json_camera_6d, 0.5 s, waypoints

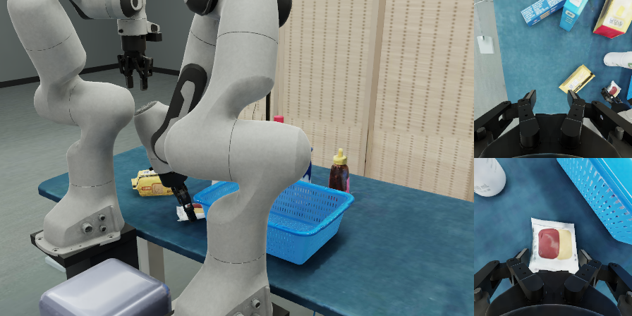R -135 154 1385, 30 86 42, 33 32 -89, 85. L -317 -233 1552, 0 94 34, 81 20 -56, 54. Camera 633, 0 -94 -34
{"right": {"position": [-0.135, 0.154, 1.385], "rotation": [0.897, -0.403, 0.184, 0.326, 0.318, -0.890], "gripper": 0.085}, "left": {"position": [-0.317, -0.233, 1.552], "rotation": [0.589, -0.274, 0.760, 0.808, 0.196, -0.556], "gripper": 0.054}}

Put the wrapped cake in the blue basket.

{"right": {"position": [-0.136, 0.150, 1.382], "rotation": [0.898, -0.399, 0.186, 0.326, 0.320, -0.890], "gripper": 0.072}, "left": {"position": [-0.317, -0.233, 1.552], "rotation": [0.589, -0.273, 0.760, 0.808, 0.195, -0.556], "gripper": 0.054}}
